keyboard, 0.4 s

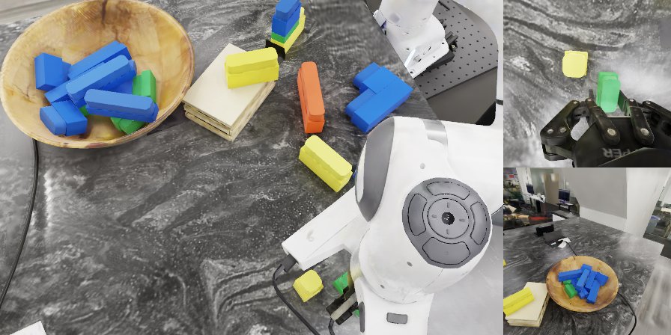R 162 655 113, 1 100 0, 80 -1 61, 44. Camera 685, 0 89 45, 100 0 0

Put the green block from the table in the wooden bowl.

> x44
